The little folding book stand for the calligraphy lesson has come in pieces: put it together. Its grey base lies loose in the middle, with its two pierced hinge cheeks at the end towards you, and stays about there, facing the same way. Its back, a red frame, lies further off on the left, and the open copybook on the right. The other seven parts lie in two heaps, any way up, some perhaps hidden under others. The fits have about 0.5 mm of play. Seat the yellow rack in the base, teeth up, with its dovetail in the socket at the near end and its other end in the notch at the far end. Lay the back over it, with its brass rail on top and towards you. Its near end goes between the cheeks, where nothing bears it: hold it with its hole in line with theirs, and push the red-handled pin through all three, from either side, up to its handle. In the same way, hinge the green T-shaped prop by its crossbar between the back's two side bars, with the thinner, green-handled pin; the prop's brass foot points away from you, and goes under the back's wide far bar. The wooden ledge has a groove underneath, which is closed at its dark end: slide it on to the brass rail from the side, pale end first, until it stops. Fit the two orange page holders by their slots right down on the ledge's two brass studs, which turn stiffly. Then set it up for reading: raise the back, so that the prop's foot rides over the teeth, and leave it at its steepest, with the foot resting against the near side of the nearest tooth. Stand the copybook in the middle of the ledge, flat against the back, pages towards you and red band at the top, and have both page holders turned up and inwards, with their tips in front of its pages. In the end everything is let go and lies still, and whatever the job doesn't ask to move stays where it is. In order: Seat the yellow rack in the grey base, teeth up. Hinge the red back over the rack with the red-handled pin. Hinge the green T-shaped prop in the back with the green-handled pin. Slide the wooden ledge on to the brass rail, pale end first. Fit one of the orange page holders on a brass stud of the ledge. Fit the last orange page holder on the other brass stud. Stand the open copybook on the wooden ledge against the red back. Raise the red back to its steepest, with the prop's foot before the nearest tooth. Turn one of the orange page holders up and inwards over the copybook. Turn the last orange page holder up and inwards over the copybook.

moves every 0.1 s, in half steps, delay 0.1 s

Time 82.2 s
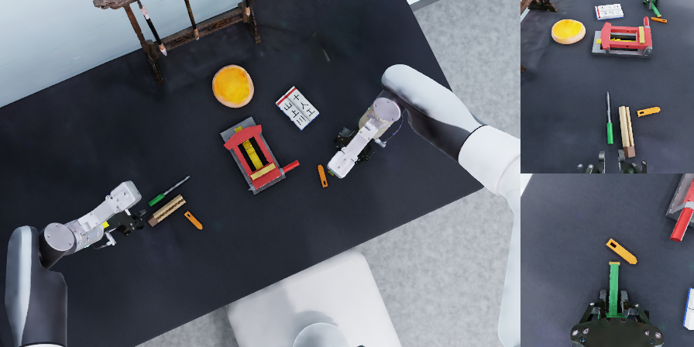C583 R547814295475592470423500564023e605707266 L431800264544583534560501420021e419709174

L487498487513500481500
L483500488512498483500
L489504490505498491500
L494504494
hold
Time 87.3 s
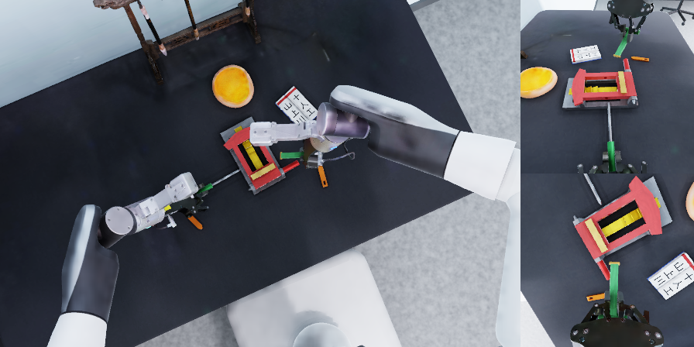C583 R521794294481598494510509599011e601700267 L467807275561571535550500413010e425719185

R499506491479586495490 L500494506
R501506496479592493490 L499496504
R476504496491578490490 L499496504
R454506493500566487490e445474506 L499498502
R439506486505550485490e427478504
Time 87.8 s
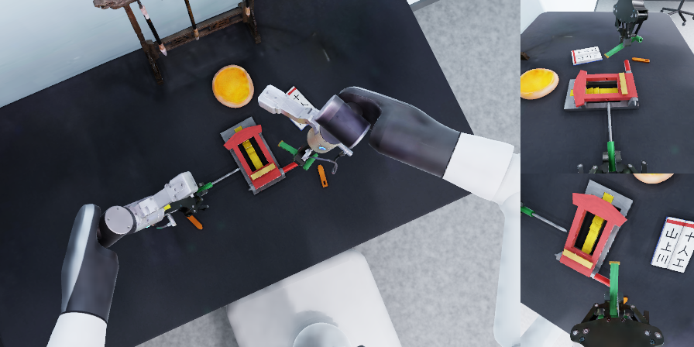C583 R518795294479598495563518576011e601709266 L467806276561571536550501413010e425719185

R429502486512536483490e426548494
R428502488513522487490
R431512474503518497490
R452510479503512499490
R467514486501508498490
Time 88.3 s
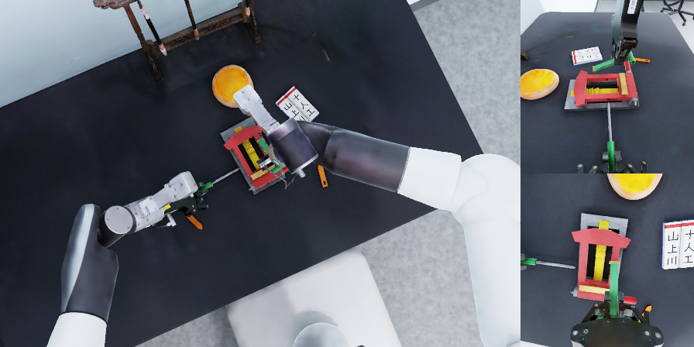C583 R503795292489599509582504556011e586718264 L467806276561571536550501413010e425718185

R479520495501506496490
R480522495501506496490
R484518497
R489516496499502497490
R489514496499502497490
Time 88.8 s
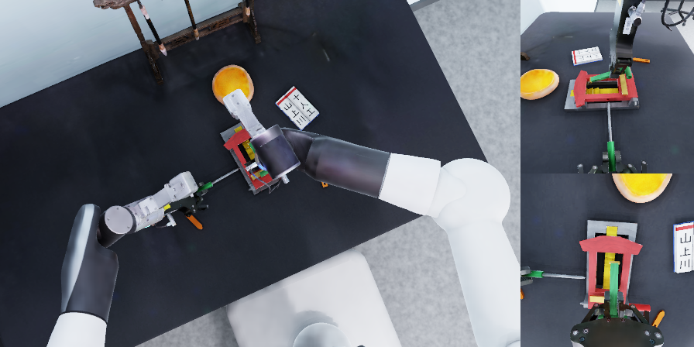C583 R498799291492599510585502552011e579720262 L467806276561571536550501413010e425718185

R487514495499504497490e481522487
R487514494e481524487
R489514490498502499490
R493508496
R494502498
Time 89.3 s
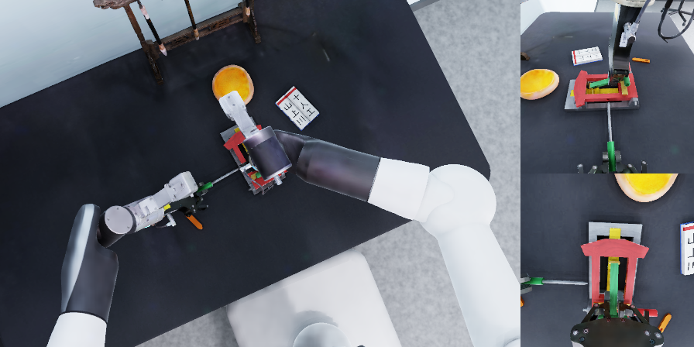C583 R496802291494599510587500550011e575723260 L467806276561571536550501413010e425718185

hold
hold
hold
R495510502
R494518506497502501490
R492514512496502505490
